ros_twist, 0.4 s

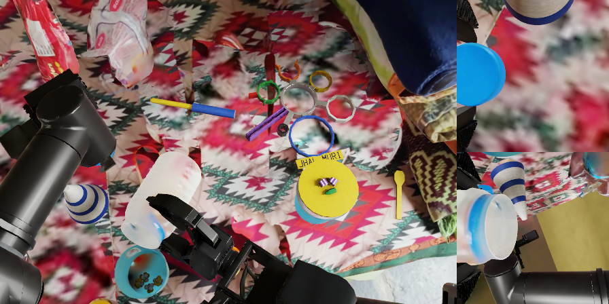R 341 111 156, 70 71 -5, 29 -22 93, 74. L 546 214 5, -1 1 -100, 91 42 0, 77. Camera 158 6 865, 34 -8 -94, -23 -97 0

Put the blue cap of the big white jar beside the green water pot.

right_twist: {linear: {x: 0.039, y: -0.030, z: 0.000}, angular: {x: 0.33, y: 0.35, z: -0.11}}
right_gripper: {position: 0.033}
left_twist: {linear: {x: 0.000, y: 0.000, z: 0.000}, angular: {x: 0.00, y: 0.00, z: 0.00}}
left_gripper: {position: 0.036}
